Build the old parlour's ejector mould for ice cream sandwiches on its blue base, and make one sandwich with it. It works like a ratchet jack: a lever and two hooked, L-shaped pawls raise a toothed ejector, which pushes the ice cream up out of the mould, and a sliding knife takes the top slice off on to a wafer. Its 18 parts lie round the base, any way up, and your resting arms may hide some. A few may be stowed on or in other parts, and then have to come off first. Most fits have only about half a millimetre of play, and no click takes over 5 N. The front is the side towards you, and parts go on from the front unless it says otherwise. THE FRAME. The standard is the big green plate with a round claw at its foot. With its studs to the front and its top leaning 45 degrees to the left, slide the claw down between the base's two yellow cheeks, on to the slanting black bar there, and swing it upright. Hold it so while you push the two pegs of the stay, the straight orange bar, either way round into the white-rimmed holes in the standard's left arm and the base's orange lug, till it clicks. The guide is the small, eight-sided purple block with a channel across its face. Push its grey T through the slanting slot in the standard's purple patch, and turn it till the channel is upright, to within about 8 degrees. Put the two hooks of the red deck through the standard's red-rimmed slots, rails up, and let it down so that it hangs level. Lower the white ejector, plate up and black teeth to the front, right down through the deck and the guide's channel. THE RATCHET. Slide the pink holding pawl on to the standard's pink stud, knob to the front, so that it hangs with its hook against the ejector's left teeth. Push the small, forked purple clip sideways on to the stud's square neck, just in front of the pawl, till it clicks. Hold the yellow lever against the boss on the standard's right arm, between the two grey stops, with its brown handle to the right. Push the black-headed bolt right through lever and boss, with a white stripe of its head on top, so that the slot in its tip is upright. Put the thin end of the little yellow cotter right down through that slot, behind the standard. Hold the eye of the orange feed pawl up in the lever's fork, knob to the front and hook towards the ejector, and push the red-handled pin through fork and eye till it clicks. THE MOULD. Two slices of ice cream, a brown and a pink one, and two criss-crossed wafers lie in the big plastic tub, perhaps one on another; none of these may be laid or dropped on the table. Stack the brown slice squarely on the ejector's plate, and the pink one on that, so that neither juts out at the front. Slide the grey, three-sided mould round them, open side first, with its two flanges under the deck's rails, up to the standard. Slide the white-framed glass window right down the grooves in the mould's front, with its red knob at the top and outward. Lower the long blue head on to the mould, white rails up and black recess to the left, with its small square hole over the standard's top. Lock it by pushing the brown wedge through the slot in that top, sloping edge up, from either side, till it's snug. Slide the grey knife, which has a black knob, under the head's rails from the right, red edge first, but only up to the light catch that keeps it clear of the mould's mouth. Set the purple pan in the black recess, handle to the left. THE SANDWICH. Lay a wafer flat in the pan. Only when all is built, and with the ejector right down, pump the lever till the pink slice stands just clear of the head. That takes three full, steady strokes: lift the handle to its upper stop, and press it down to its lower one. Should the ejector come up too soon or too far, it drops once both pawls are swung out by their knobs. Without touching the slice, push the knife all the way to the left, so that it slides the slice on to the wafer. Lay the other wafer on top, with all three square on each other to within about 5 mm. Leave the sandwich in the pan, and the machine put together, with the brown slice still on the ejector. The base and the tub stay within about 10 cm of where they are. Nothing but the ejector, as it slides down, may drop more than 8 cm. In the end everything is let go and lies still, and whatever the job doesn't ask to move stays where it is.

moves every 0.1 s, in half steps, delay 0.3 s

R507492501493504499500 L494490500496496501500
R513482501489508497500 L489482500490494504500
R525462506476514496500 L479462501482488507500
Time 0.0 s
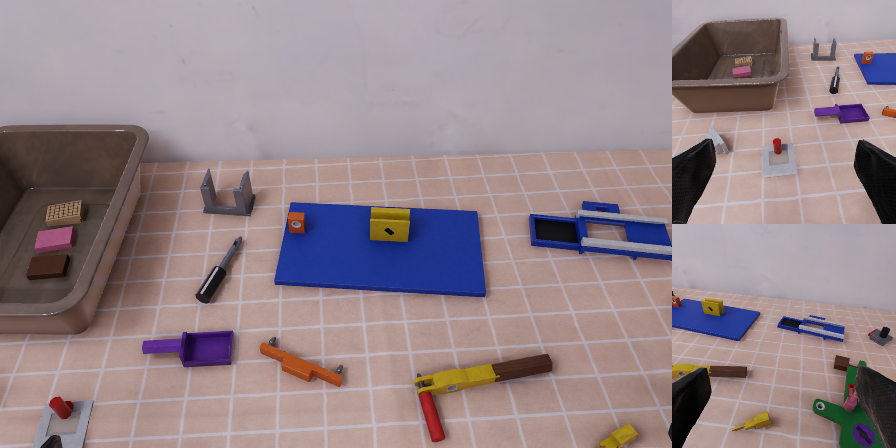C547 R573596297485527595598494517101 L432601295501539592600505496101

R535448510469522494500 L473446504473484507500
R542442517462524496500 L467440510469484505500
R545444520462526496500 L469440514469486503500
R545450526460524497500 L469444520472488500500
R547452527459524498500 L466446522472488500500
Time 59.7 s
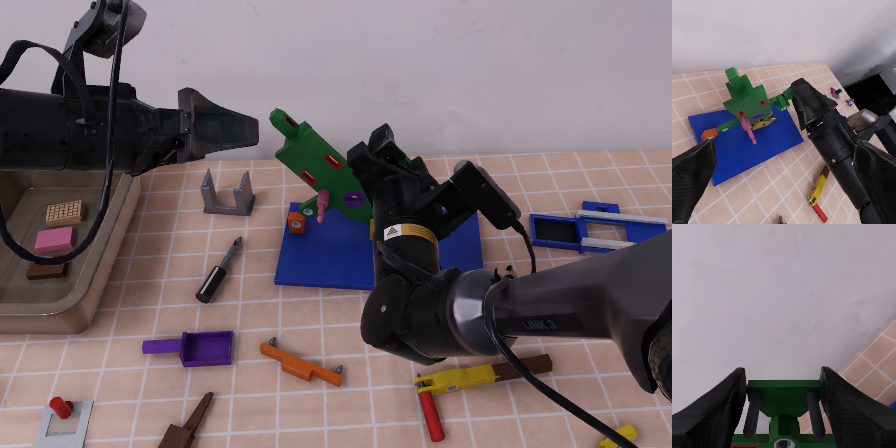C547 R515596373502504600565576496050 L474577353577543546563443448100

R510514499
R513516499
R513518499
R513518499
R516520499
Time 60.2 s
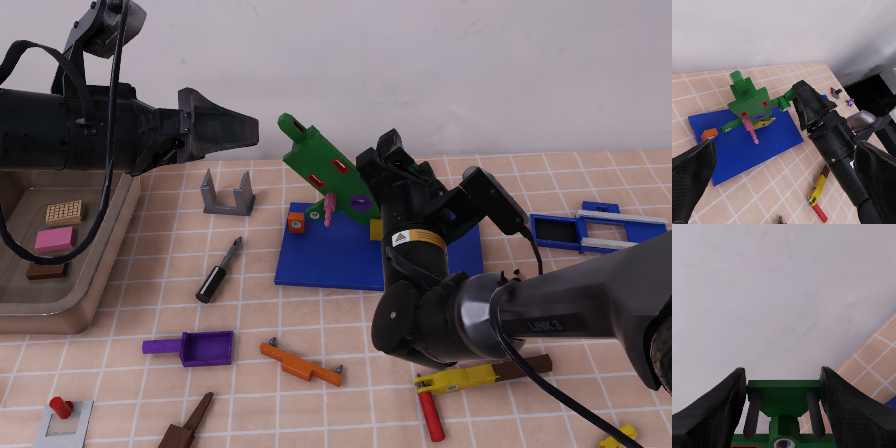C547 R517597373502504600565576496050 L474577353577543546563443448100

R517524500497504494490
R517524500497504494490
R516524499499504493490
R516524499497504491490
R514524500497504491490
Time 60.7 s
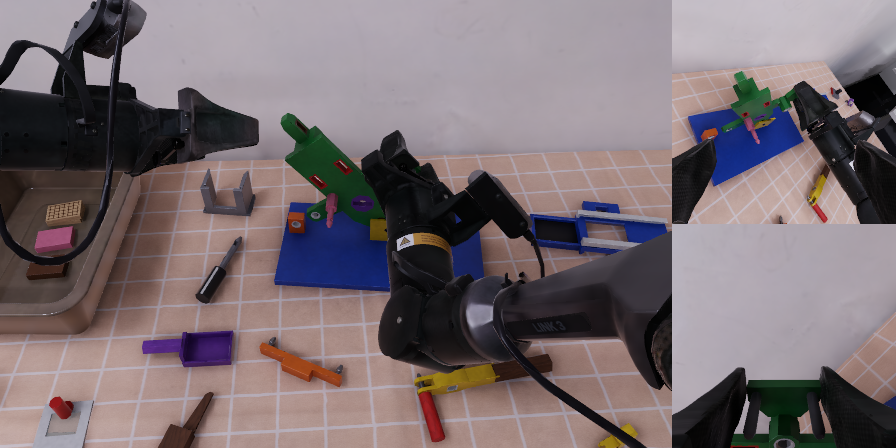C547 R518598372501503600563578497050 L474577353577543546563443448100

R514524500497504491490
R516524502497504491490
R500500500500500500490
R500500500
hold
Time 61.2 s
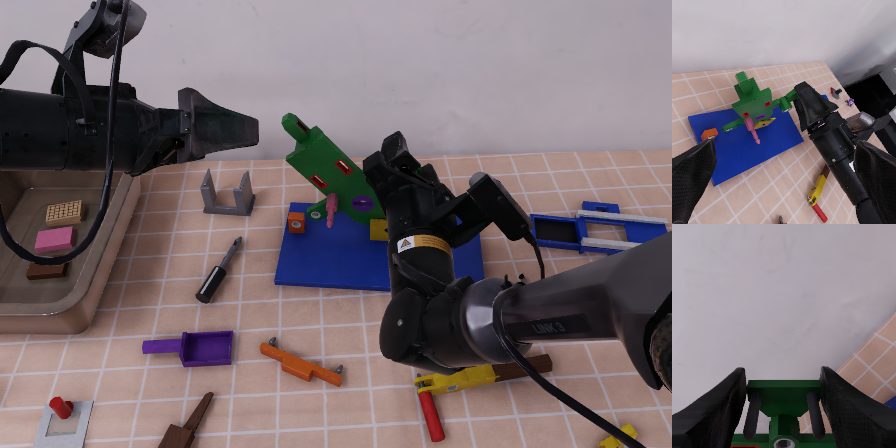C547 R518598372501502600562578498050 L474577353577543546563443448100

hold
R499502501497502494490
R497502503494504491490
R499504504496504490490
R500500500500500500490
R500500500500500500490
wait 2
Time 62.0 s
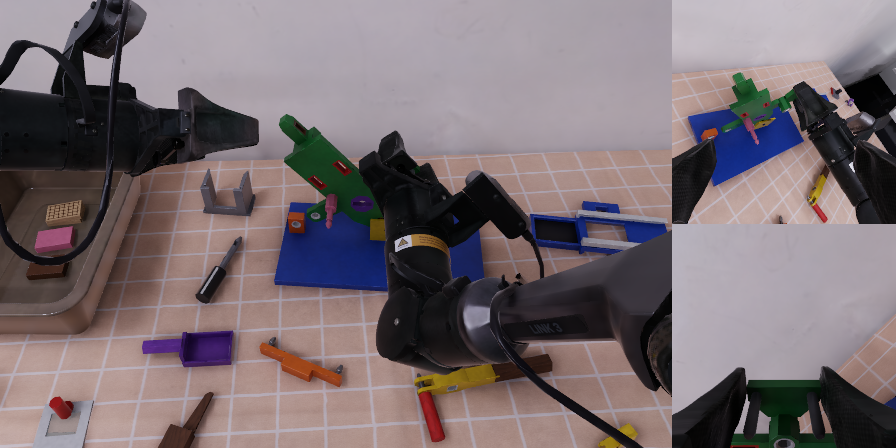C547 R518597372501503600564577497050 L474577353577543546563443448100

hold
R500502500497506497490
R500504500496510496490
R500504500496508496490
R501502501496504501490
R500498503499498504490
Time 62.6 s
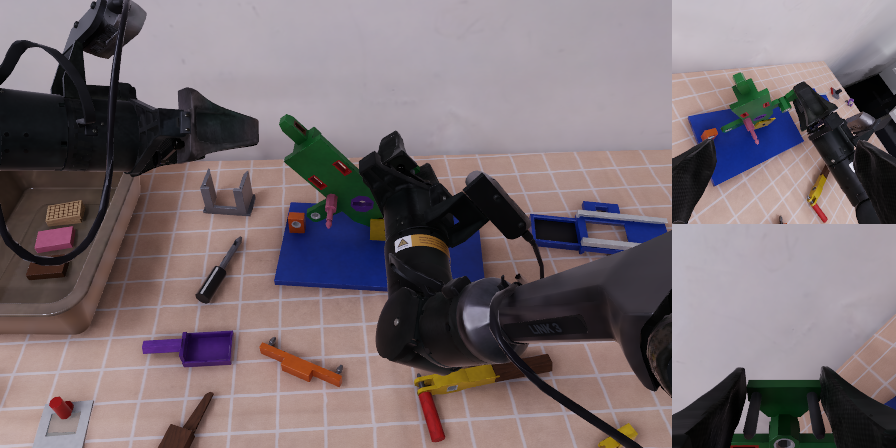C547 R518598372501503600565576497050 L474577353577543546563443448100

R500498506496494504490
R500496503500498503490
R497494497506502503490
R490484496506500503490
R489482497504500501490
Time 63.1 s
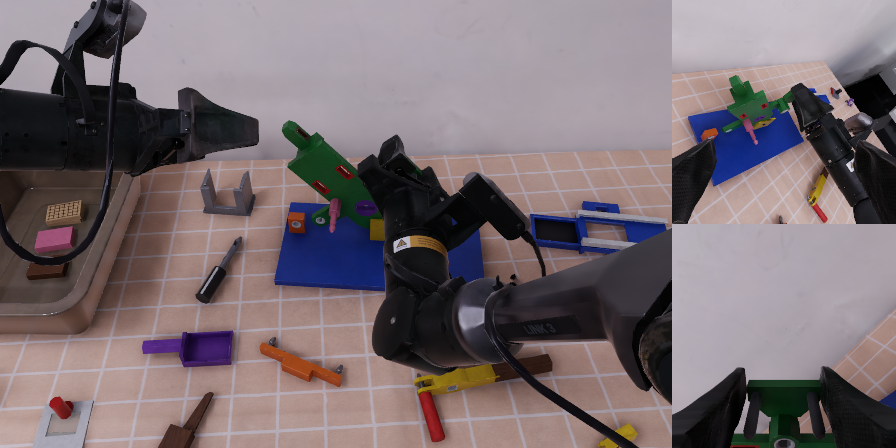C547 R519600373503505600567574494050 L474577353577543546563443448100

R490482501497498503490
R490482504494496503490
R490482501499498507490
R492480497504500510490
R492480497506500511490
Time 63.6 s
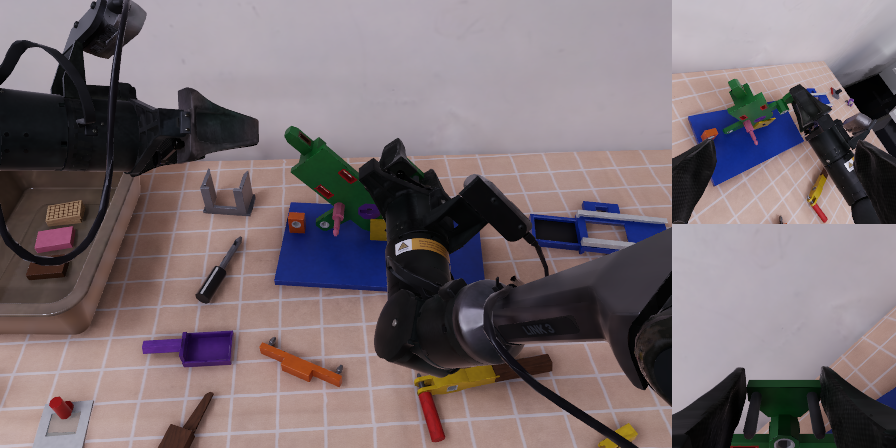C547 R519600373503505600568573494050 L474577353577543546563443448100

R492480497506500511490
R492480497506500511490
R492480497504500510490
R492480497504500510490
R492482497506500509490
R493482499504500507490
R496482499504500507490
R494484500504500507490
R494484500504500507490
R494490500503500500490
R494496500503500494490
R492500500500500489490
R492506500500500483490
R491506503500500483490
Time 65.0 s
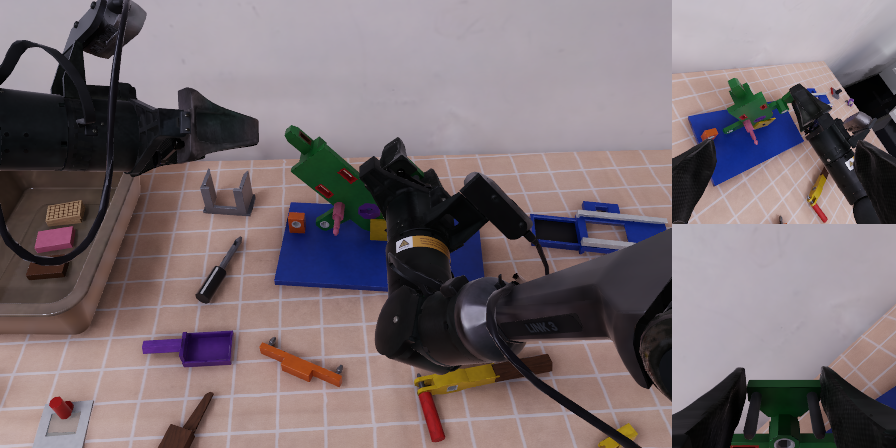C547 R519600373503506600568573493050 L474577353577543546563443448100

R494504503500498486490
R496506501499498490490
R497506503499498490490
R497506503499498490490
R497506503499498490490
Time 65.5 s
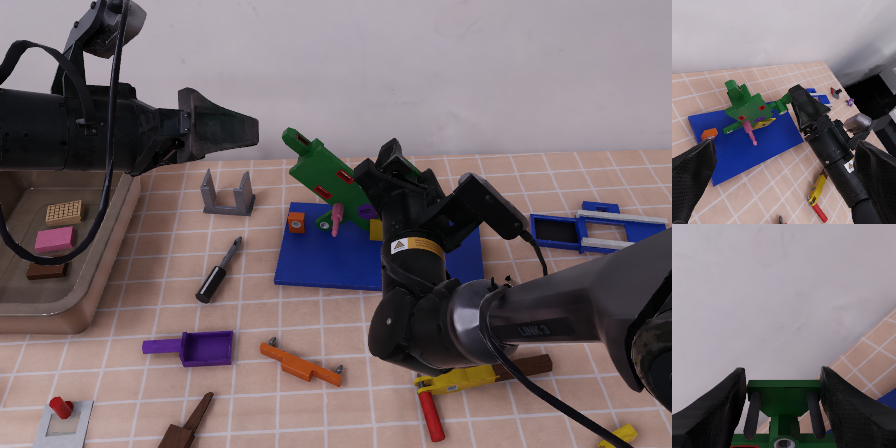C547 R518600372504505600570571493050 L474577353577543546563443448100

R497506503500498492490
R499506501499498493490
R499506501
R499506501
R500504500
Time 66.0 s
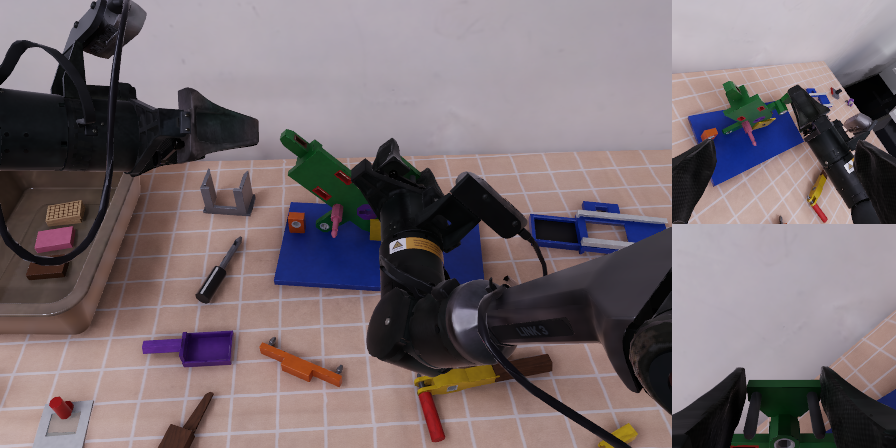C547 R517600372504505600572570494050 L474577353577543546563443448100

R500504500
R500504500
R501504501
R501504501
R500504500
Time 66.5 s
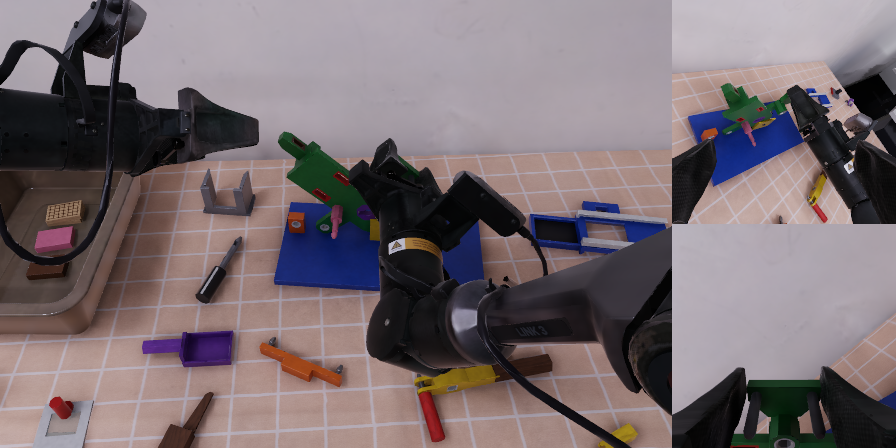C547 R517600373503505600573568494050 L474577353578543546563443448100

R501504501
R501504501
R500504500
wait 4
R500502500500500500514 L510514490503510509460
R500500500500500500510 L520528483504518516460
R500500500500500500506 L534554466507536533460
L546572452511552545466
R500500494 L546582444517562554479
R499500487 L541582442519566554493
R504496465499498499500 L530580445521568552500
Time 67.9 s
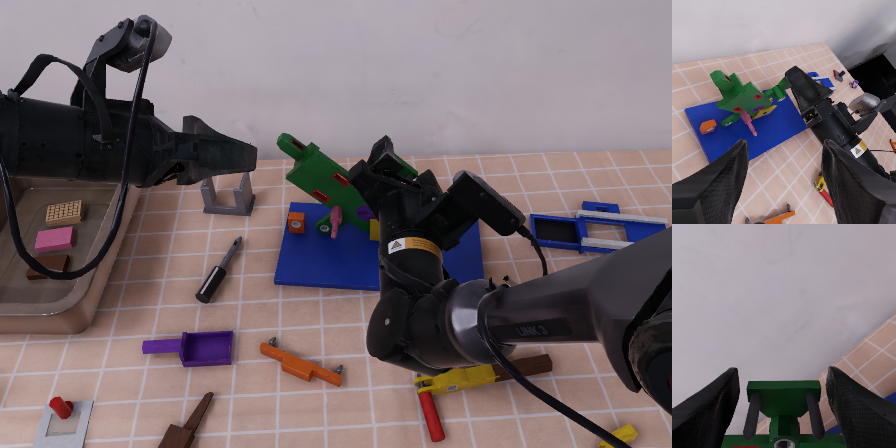C547 R517600373503505600573568494060 L477583350577551538562450440046

R512492444497496497500 L522578448521570552500
R529480429496490496500 L512574452522570551500
R541470428496484493500 L505570456521570550500
R560470421493476490500 L496566462522572548500
R574476418489472489500 L493562467521572547500
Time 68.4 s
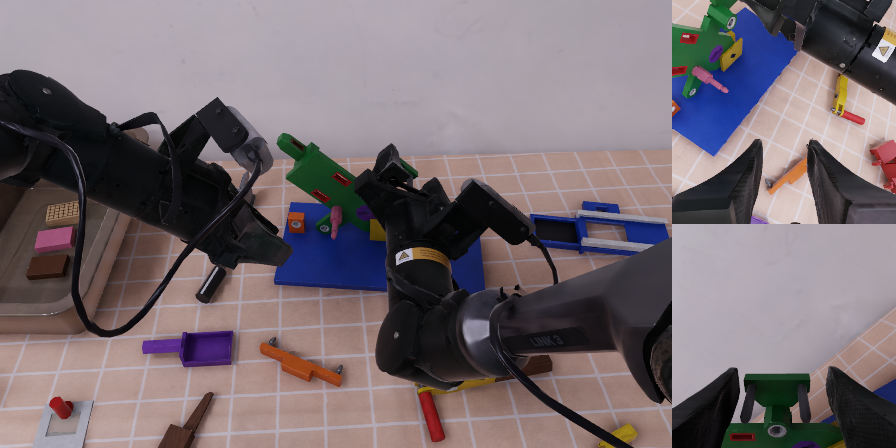C547 R519600368502507600574567494060 L485600338566575510539478411032

R583496401483468489540 L487556473521572547500
R586512387479468487540 L485552479521572547500
R554516418483478491526 L482546487521574544500
R523512455490488496507 L480542494521574544500
R503504483496494499500 L486526500515550530500
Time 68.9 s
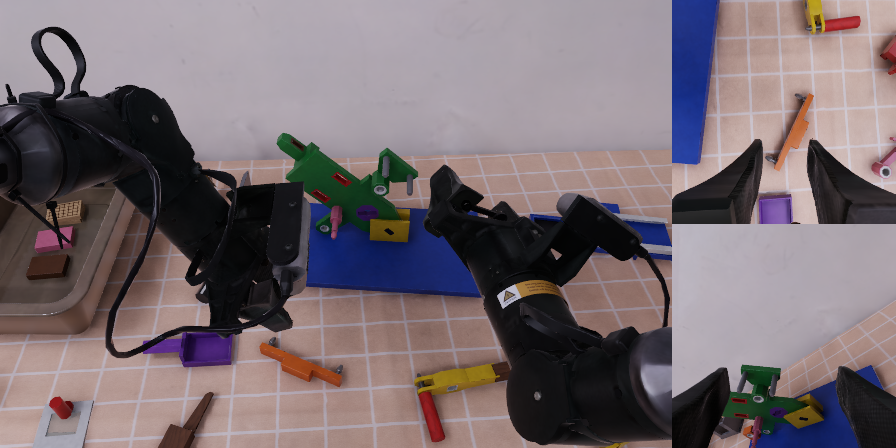C547 R533594350486514598578562503083 L485613330539592494494496400032

R501502493 L490510504508526517500
R503504494 L494500506506510506500
R503506494 L496496507
R503506494 L499496507
R501504496 L499496507
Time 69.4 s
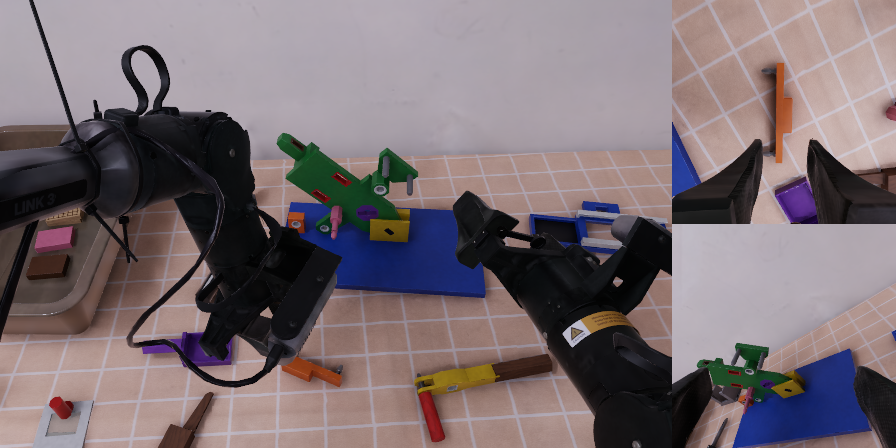C547 R538595343479519596579561506100 L483620327516598492458499409032

L499496507
L500496506
L501498504
L500498503
hold
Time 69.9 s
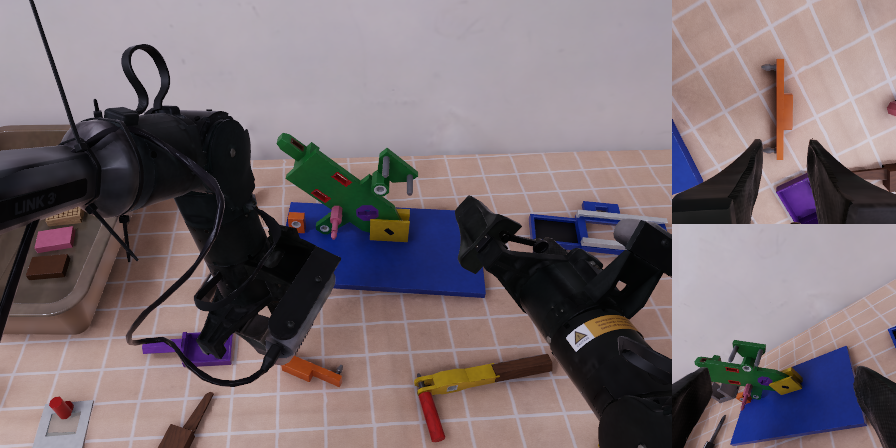C547 R538595342478520596580560505100 L483620328515599492457500410032

hold
L504514501
L506530500
L507542499
L506548494
L507546490
L506538489
L504528490
L504524490
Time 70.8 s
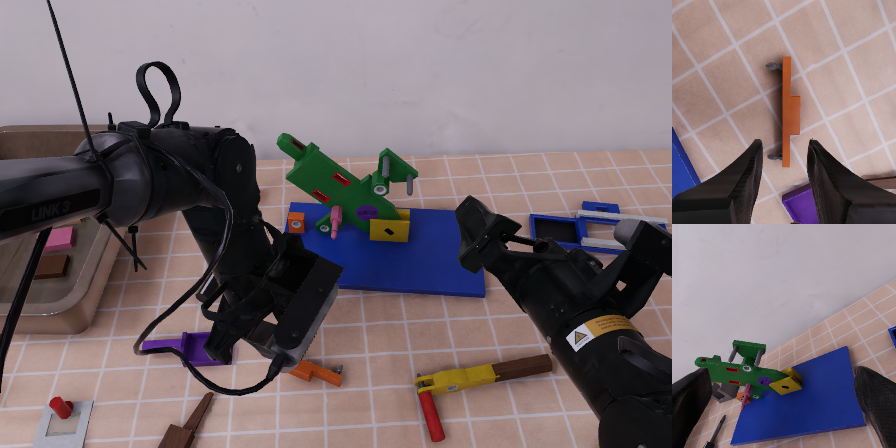C547 R538595342478520596580560505100 L483625329515599495457502410032

L504524490494496500500
L504528490494498500500
L504530487494498500500
L503524489
L503518489
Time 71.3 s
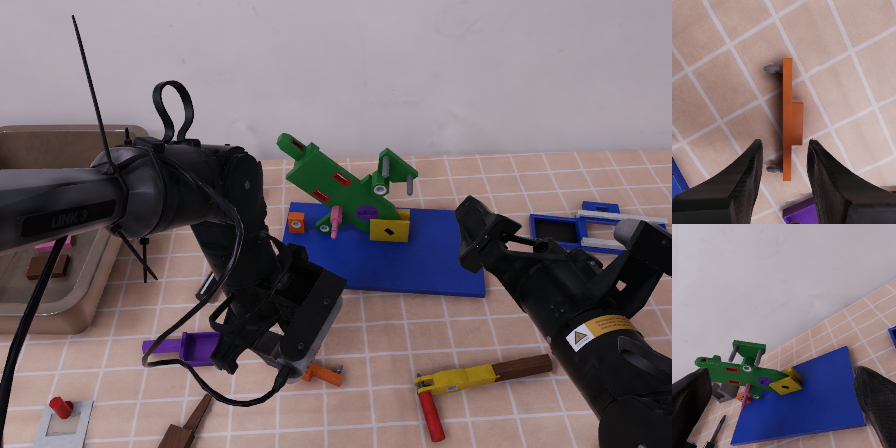C547 R538595342478520596580560505100 L484628328515599494456501410032

L501514490
L500512489
L500512489
L500512489496498499476
L500508492497498500476
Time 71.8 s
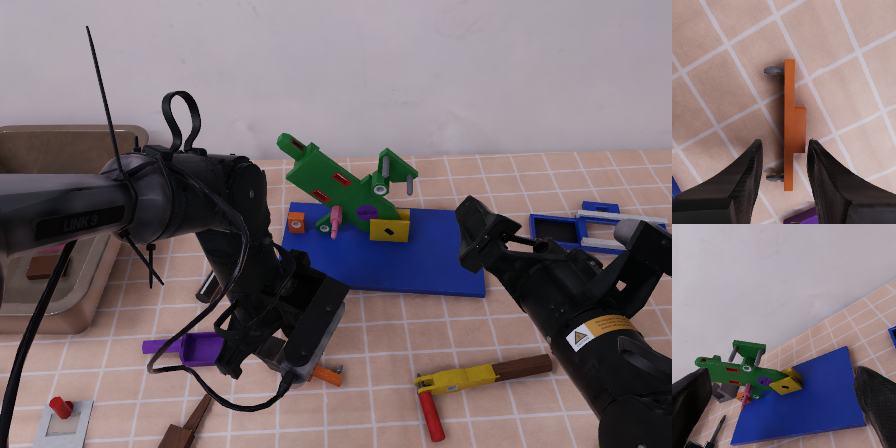C547 R538595342478520596580560505100 L484631329515599494457501410032

L500506494497498500489
L500504497497498500494
L500504497499500501494
L500504497500500500494
L500504497
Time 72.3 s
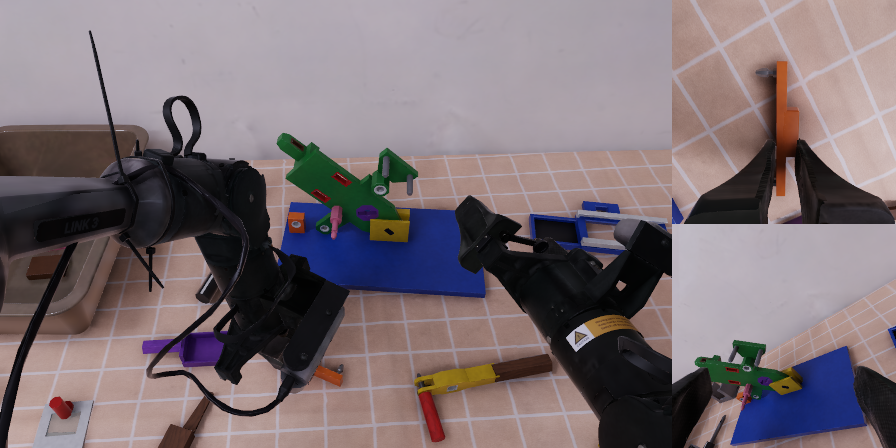C547 R538595342478520596580560505100 L484631327515599493457500410015

L500504497
L500504497
L500504497
L500504497
L500502497
L500504497
L500502497
L500504497
L500504497
R487494490493492504460 L500492497
R475488480486484508460 L499480499
R462480456476472510460 L509458494497498494490
R452476437469464511460 L518434493496494490490
R461478421466460505473 L548420486493486476490
R471482411465462498489 L574416483492478463490
R486492438476474496500 L598418482488466448490
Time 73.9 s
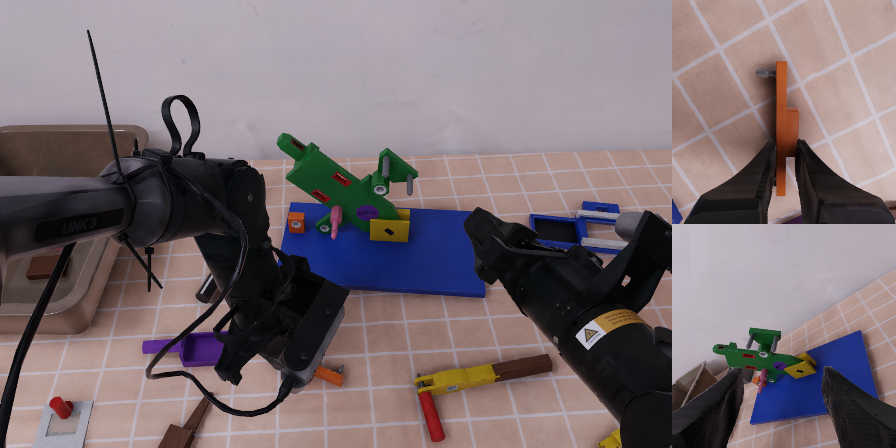C547 R534592338468526591575565508045 L485630327516598492458500409015

R496500467487488496500 L613420484486458438490
R500500494 L610420495483450435490
L605416506485448436490
R503496503 L590410523486444438490
R503496503 L578406533486442441490
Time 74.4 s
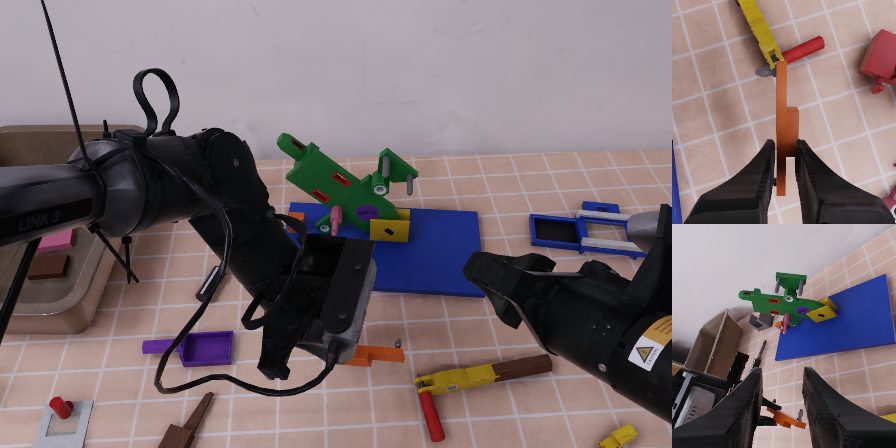C547 R529589325451540577573568511026 L501617322546588489477499403015

R501496504 L559406543483440443490
R500498503 L545406551483438446490
R500496503 L527430538490458462490
R500496503 L514452523499478479490
L506468509503494492490
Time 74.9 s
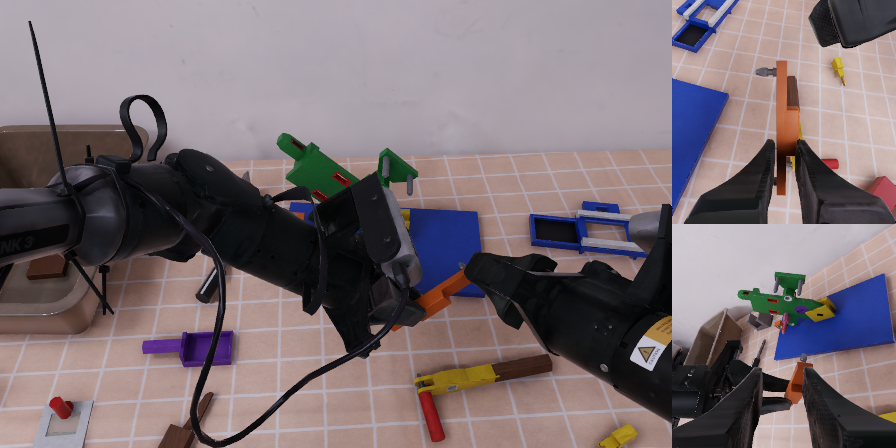C547 R529589325451541577573568511026 L517604327577563506518488402015

L504474501504500496490
L503474500504502496490
L503474500506502497490
L503478500504502496490
L503486500
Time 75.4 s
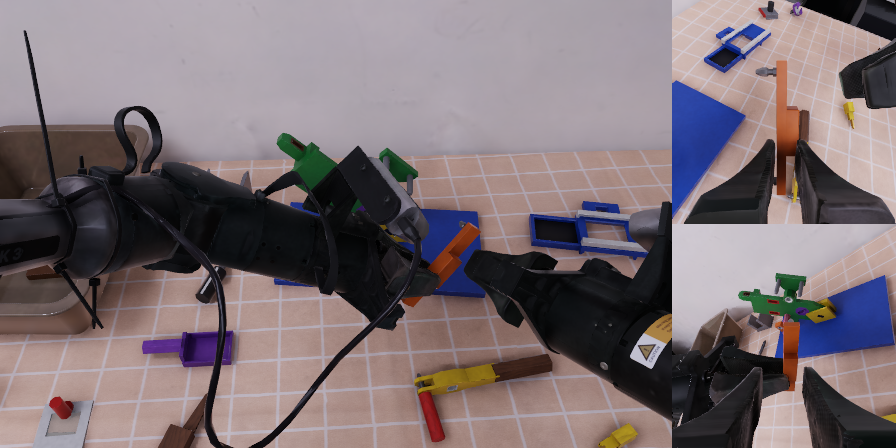C547 R529589325451540577573567511026 L520600331582555516531481407015

L501492501
L503492500
L503494500
L503496500
hold
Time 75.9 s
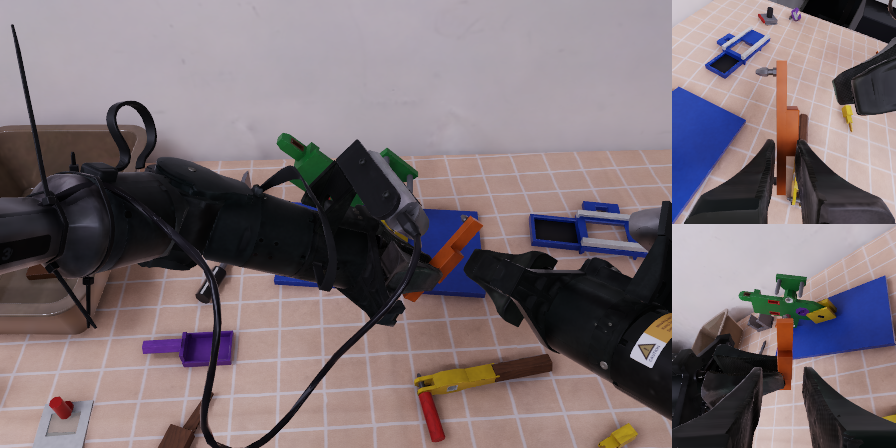C547 R529589325451540577573567511026 L520598330583554516530482406015

hold
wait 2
R491506511499500499500
R484512524
R479518532497500497500
R480522531
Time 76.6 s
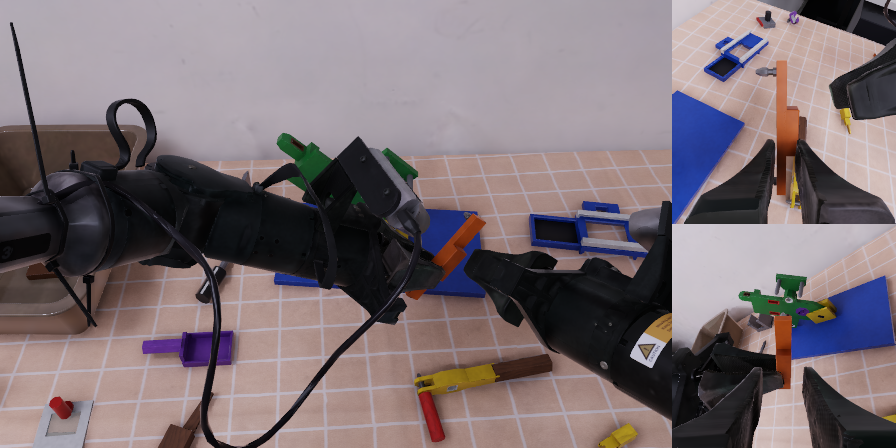C547 R529589325451540577573568511026 L520597330583553516530482406015

R481518527
R483514523
R487508515
R490506513
R490508513
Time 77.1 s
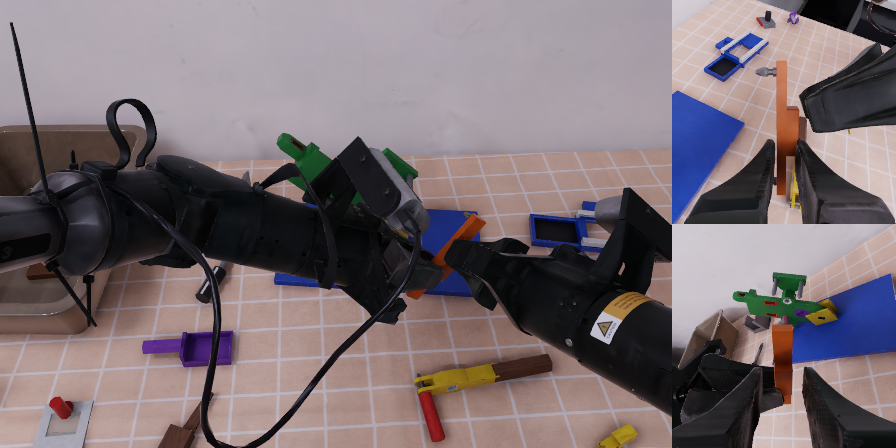C547 R526592330452542577574567509026 L520597330583553516530482406015

R490510515
R489510517
R489508514
R491506508
R494506506
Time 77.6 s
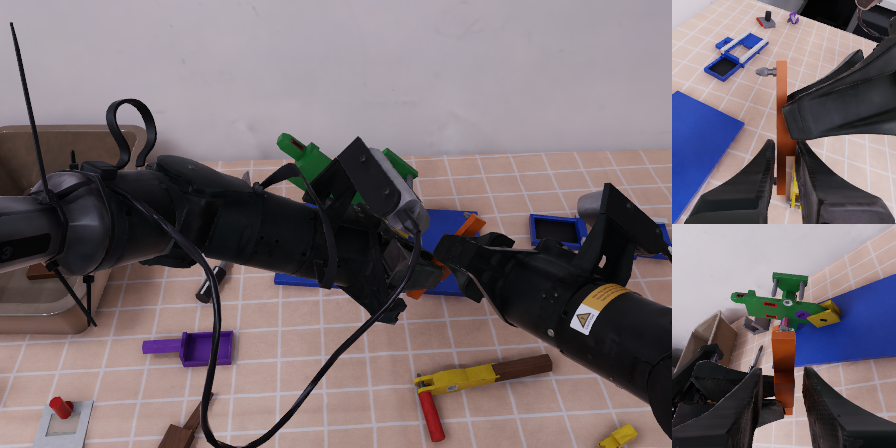C547 R524593333452542577574567509026 L520597330583553516530482406015

R496504504
R497504503
R497504503501500499481
R496504501501500499481
R497502500501498499492
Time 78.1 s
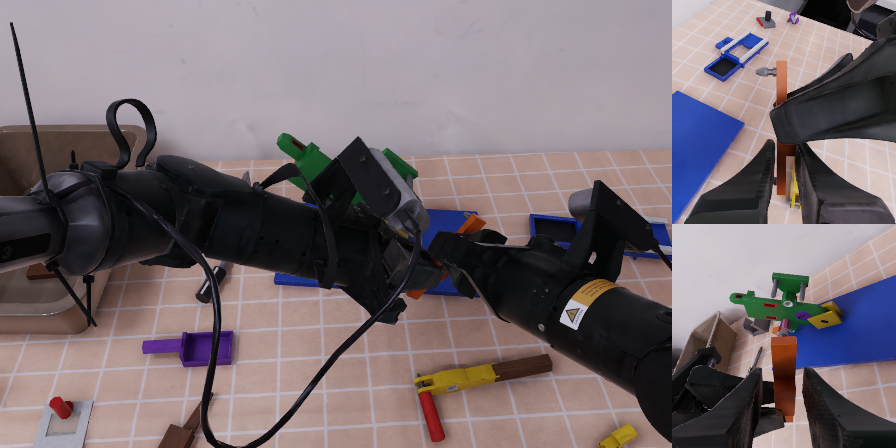C547 R523594334452542577574567509026 L520597330583553516530482406015

R497502500501500499494
R497502500500500500494
R499502499500500500494
hold
hold
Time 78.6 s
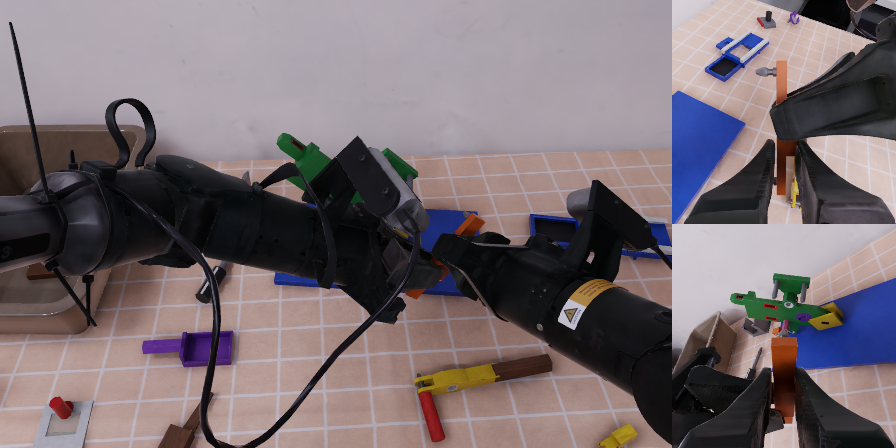C547 R523594334452542577574566510014 L520597331583553516530482406015

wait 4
L500500500
R500500500 L500498500
L500498500500500500514
L500498500500500500511
L501498501500500500507
hold
hold
hold
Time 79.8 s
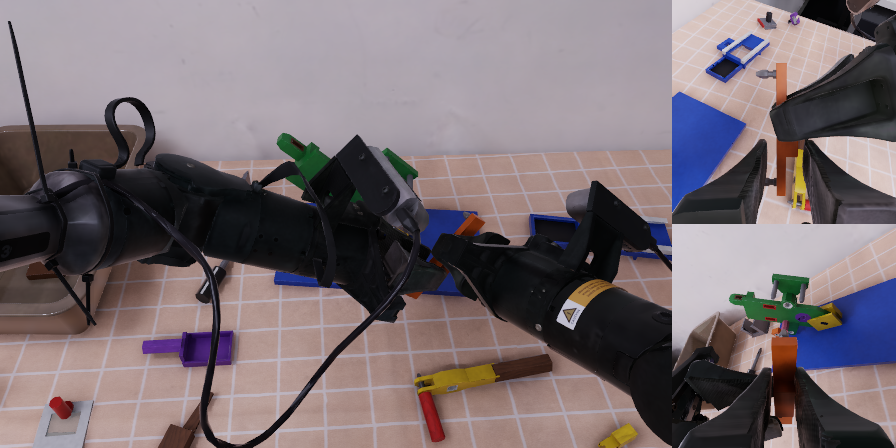C547 R523594335453542577574566510014 L520597331583553517530483406026

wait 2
L492498497
L484494496
L462480496499498499500
L438468497496494499500
R517502509510504501490 L425472518486480497500
R535506516520510503490 L423480536479468496500
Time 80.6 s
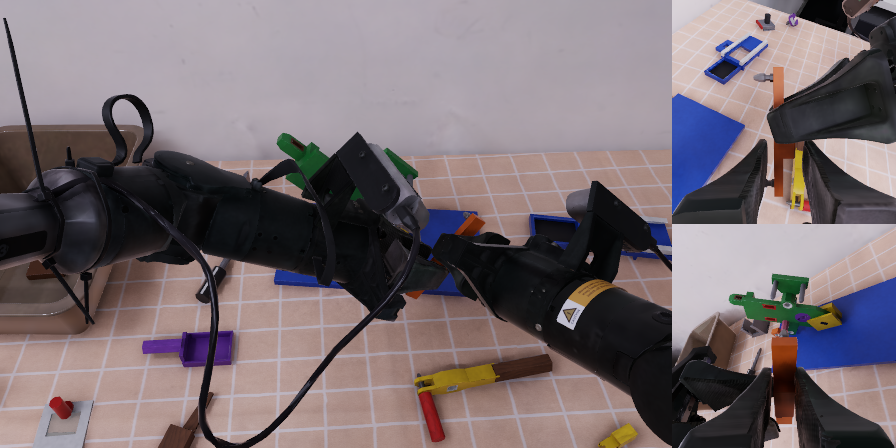C547 R523594335453542577574567509014 L520596330584553516529483406025

R552508516530512507490 L429500567465450490500
R565510512535512510490 L434512590456438484500
R545504503525508509490 L433522606451428481540
R523496500516502507490 L429526616449424477540
R506496500506500503490 L422528617451422476532
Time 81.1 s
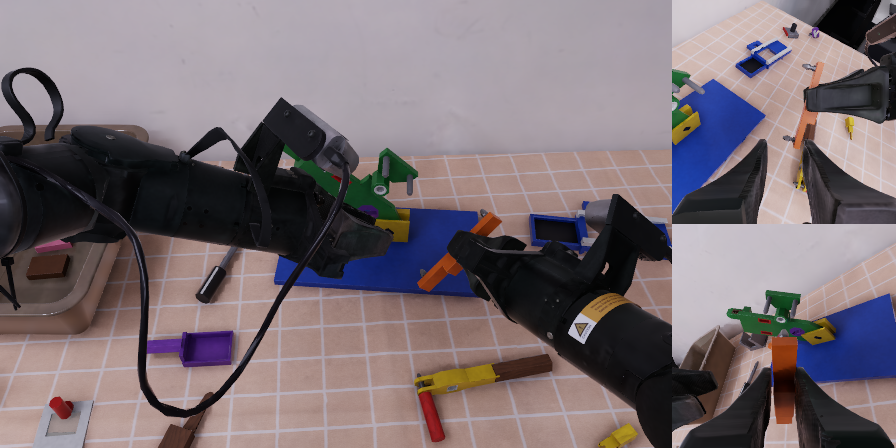C547 R528595337456533583573567513014 L507590336582551525544469416025

L416528614453420473513
R504504499 L410530608454420470500
R504504499 L403532604455420469500
R504504499 L430522572470446479500
R501504499 L457514539485470490500
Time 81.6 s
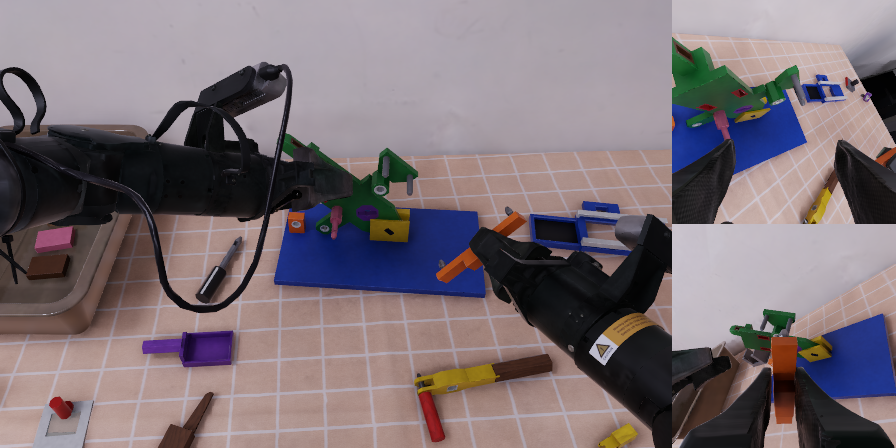C547 R532594337456524587571568517014 L494595357572551546568438462072

L480506517496488499500
L487504510500494500500
L487504510
L487504510
L489506508
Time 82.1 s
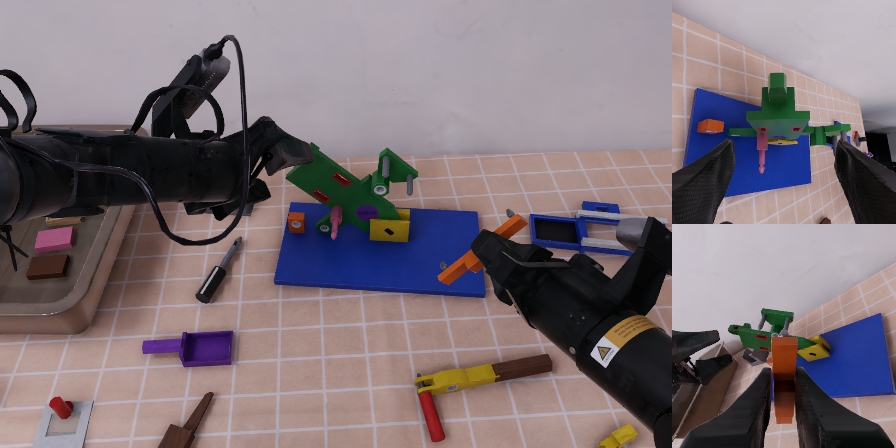C547 R533595337457524587571568517014 L485598367564552557567426492072

L491504506
L496502504
hold
hold
hold
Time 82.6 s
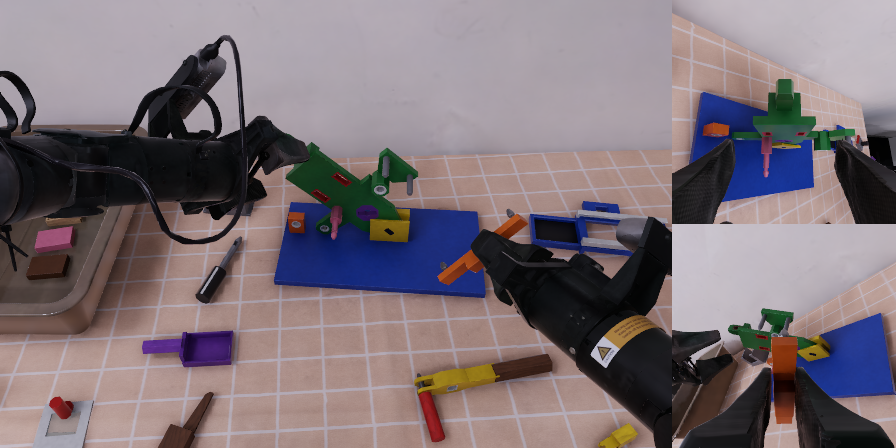C547 R533595337457524587571568517014 L483599368563552558567426493072

hold
L510506510
L521514519
L528520523
L530520519
L528516514
L525512511500500500500
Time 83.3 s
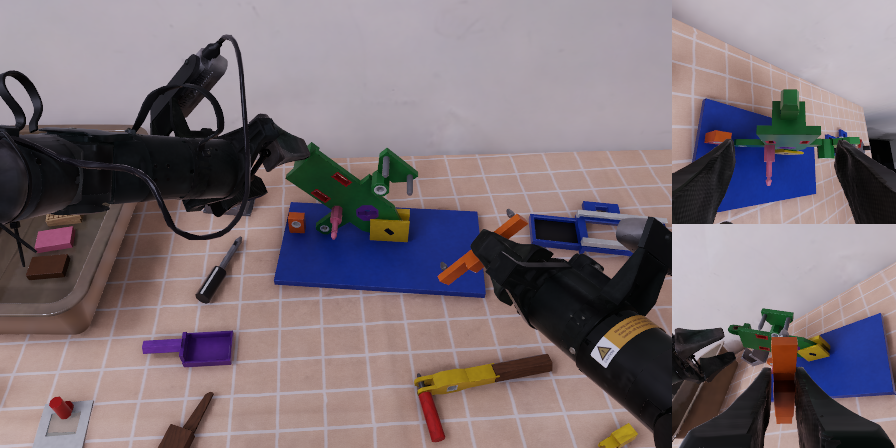C547 R533595337457524587571568517014 L484600370562552559567426494072

L518508507
L518506504
L518506504
L520508506
L520508506
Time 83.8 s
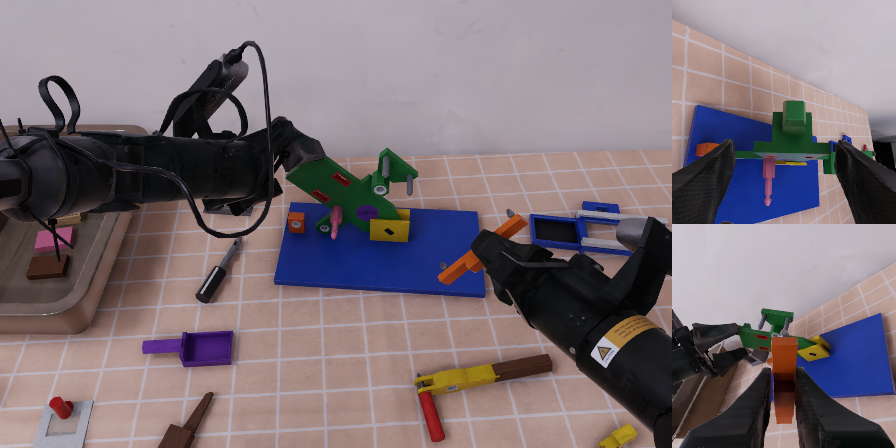C547 R533595337457524587571568517014 L487603374561552559568426495072

L517506503
L514502500
L511500497
L510500496
L510500496
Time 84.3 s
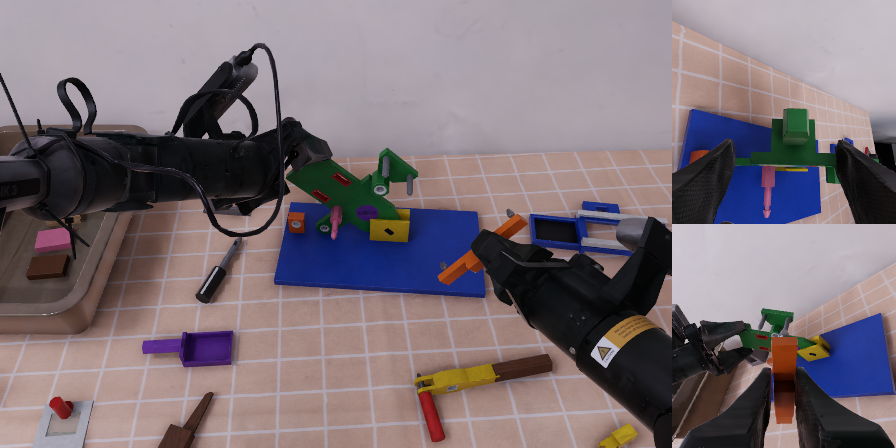C547 R533595337457524587571568517014 L489605376561552560568426495072

L510500496499502499474
L507500496499502499474
L506500497499502499487
L503502497499500499491
L501502499499500499491
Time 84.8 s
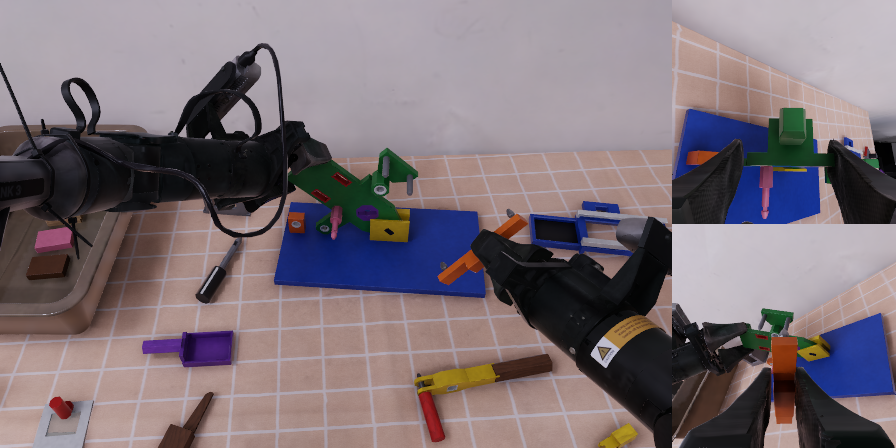C547 R533595337457524587571568517014 L490605376562552559568426494058

L501502499500500500491
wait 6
L507494499500500508490
L513488496500500517490
L517484497501500521490
L520480497503500525490
L521480496504500527490
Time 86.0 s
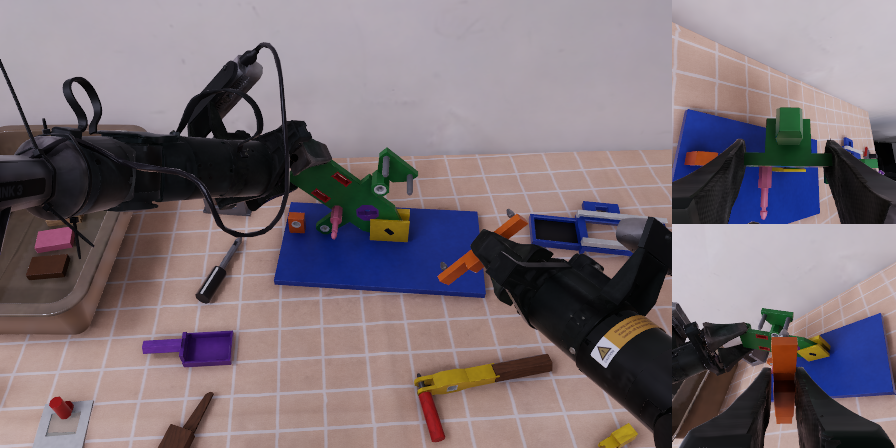C547 R533595337457524587571568517014 L490605376561553559568427495056

L523480497504500527490
L523480497504500527490
L524482499506500525490
L525482497506500525490
L527484496504502527490
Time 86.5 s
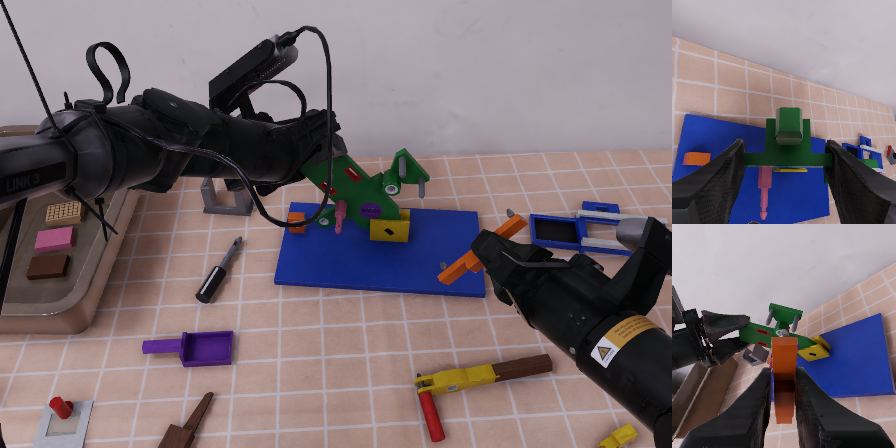C547 R533595337457524587571568517014 L494601375551561560580440494056

L527484496503500525490
L527486496503500525490
L525488494501500524490
L525488494501500524490
L525490494501498524490
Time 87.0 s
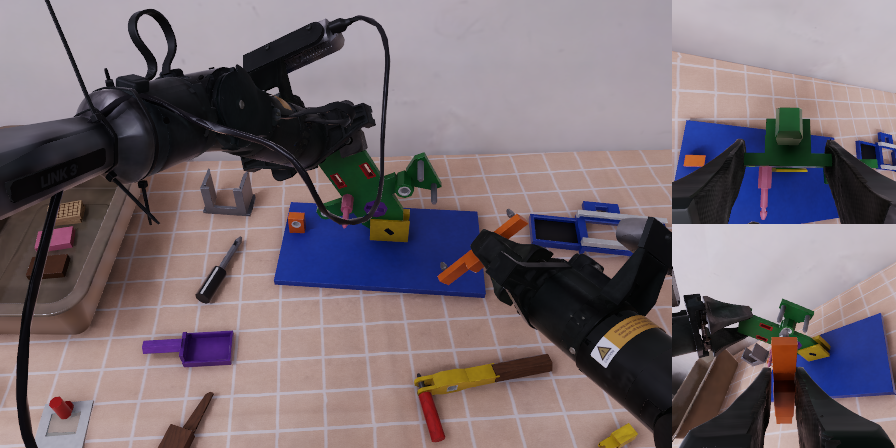C547 R533595337457524587571568517014 L499598375540568561589455492056

L525490494503498525490
L525492494503498525490
L525492494503498525490
L524494496503498525490
L524494496503498525490
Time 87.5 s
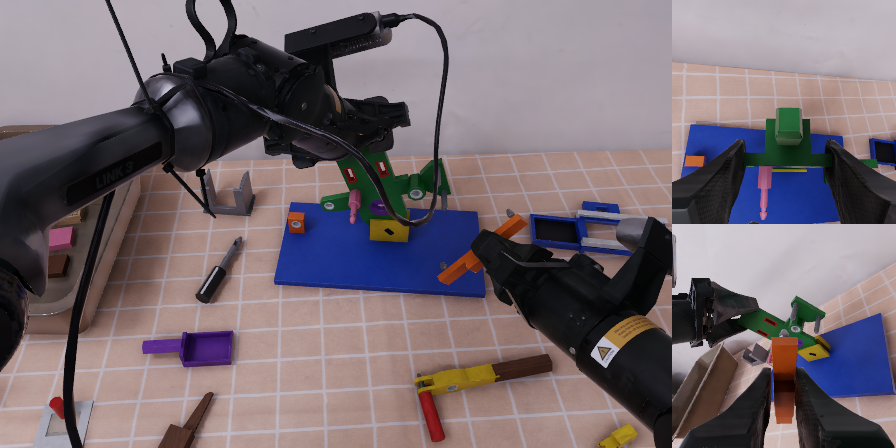C547 R533595337457524587571568517014 L504596375528573562595471491056

L516496499503498517490
L514498497501498516490
L513498499501498516490
L514498497501498516490
L514498497501498516490
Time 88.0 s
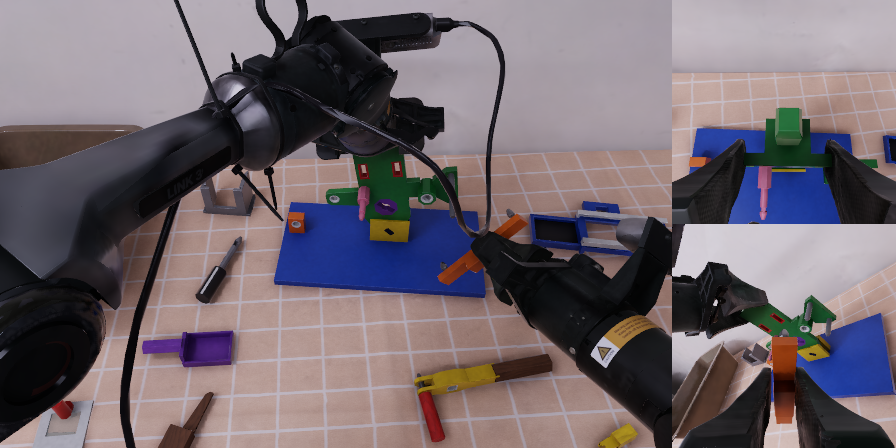C547 R533595337457524587571568517014 L509595374516575563599486491056

L514498497501498516490
L514498497501498516490
L511500497501498513490
L506500497501498507490
hold
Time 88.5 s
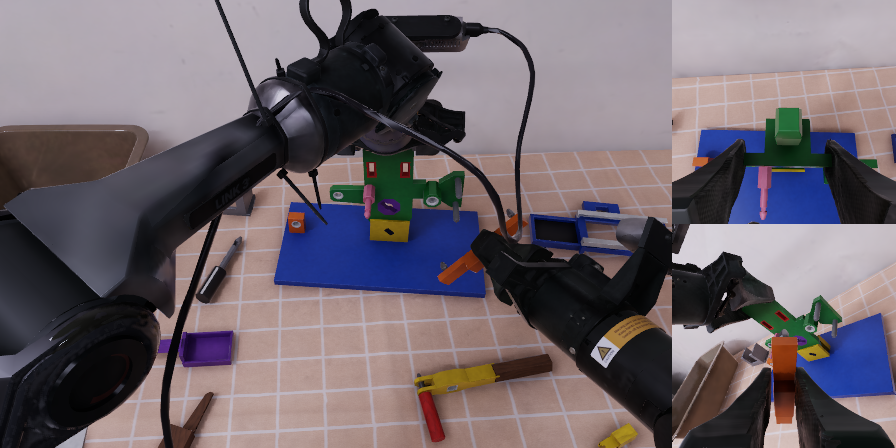C547 R533595337457524587571568517014 L512594374509576564600496491056

hold
hold
hold
hold
hold
hold
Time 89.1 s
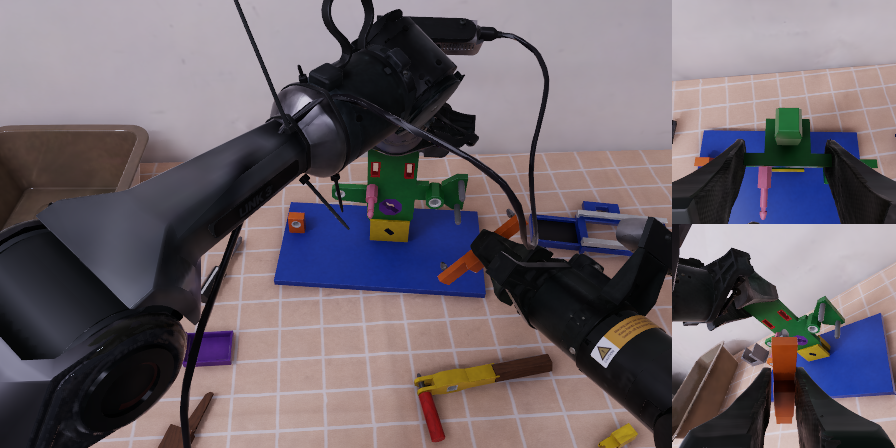C547 R533595337457524587571568517014 L514594374506576564600500491056

hold
R480498517
R459498532500500503490
R420498556503500506490
R392502573503502509490
